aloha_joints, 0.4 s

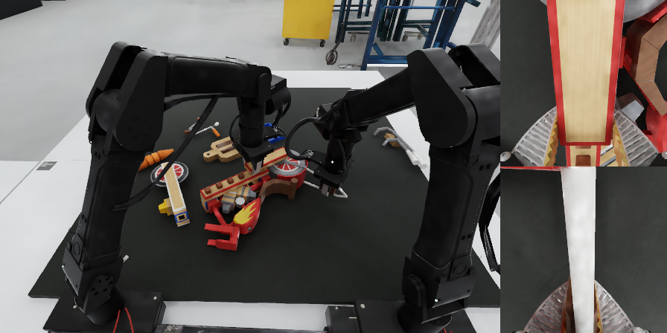R joints 19 108 66 -43 1 -37, 327 -185 37, 8 0 -100, 81 -59 6, 13. L joints -41 120 103 -68 -5 15, 332 24 112, 10 3 -99, -82 -57 -10, 31. Camera -195 -3 566, 75 4 -66, 4 -100 -1
[-0.711, 2.103, 1.790, -1.182, -0.090, 0.258, 0.34, 0.328, 1.892, 1.159, -0.758, 0.017, -0.644, 0.14]

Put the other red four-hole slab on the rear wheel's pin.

[-0.711, 2.100, 1.789, -1.185, -0.102, 0.258, 0.00, 0.328, 1.892, 1.159, -0.758, 0.017, -0.644, 0.00]
